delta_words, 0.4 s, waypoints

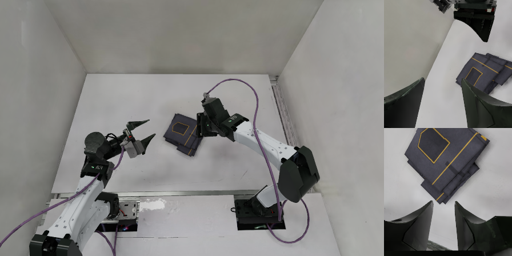R 62 804 437, -37 78 50, 93 29 24, 32. L -140 689 384, 87 -1 49, 37 67 -64, 54. Camera 955, 3 87 49, 100 -3 0

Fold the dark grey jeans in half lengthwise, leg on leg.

R left 14 down 24 near 1 tipnear 3 cw 31 tipright 15 close 1 L right 1 up 1 near 6 cw 2 tipright 1 open 1
